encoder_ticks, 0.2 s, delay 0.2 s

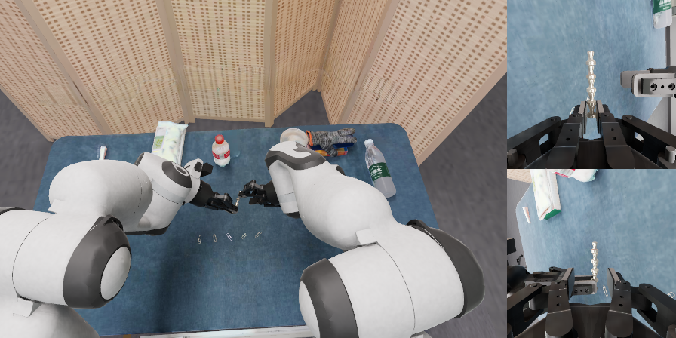R joints 36 5 -23 -146 85 139 -91, 455 -51 144, 18 69 -70, -17 -68 -71, 40. L joints -4 14 -10 -138 -67 132 9, 433 5 110, -11 -71 -70, -18 -68 72, 11. Camera 32 -46 1084, 49 -2 -87, -2 -100 1
2462,2099,1784,391,3012,3631,1013,40,1999,2211,1929,482,1282,3553,2156,11

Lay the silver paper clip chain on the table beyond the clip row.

2468,2103,1780,390,3013,3635,1014,40,2002,2189,1927,469,1283,3557,2148,0
